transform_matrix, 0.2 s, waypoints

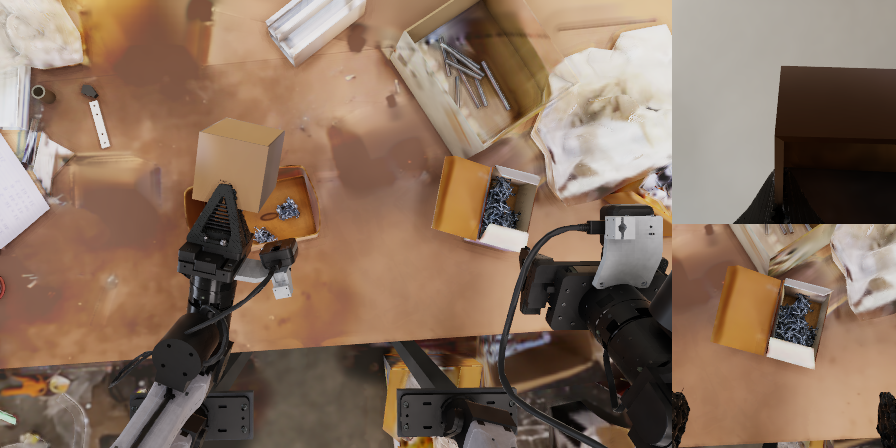R 279 -276 307, 48 1 -87, -1 -100 -1, 94. L 358 117 285, 91 -20 38, 37 -9 -93, 2. Camera 298 2 857, 4 -3 -100, -1 -100 3
right matrix: 0.875 -0.006 0.484 0.279 -0.011 -1.000 0.008 -0.276 0.484 -0.013 -0.875 0.307; gripper: 0.094
left matrix: -0.215 0.366 0.905 0.358 -0.977 -0.090 -0.196 0.117 0.010 -0.926 0.377 0.285; gripper: 0.002

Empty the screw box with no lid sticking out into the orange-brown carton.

right matrix: 0.875 -0.006 0.484 0.279 -0.011 -1.000 0.008 -0.276 0.484 -0.012 -0.875 0.307
left matrix: -0.247 0.458 0.854 0.346 -0.969 -0.098 -0.228 0.125 -0.020 -0.884 0.468 0.308; gripper: 0.000
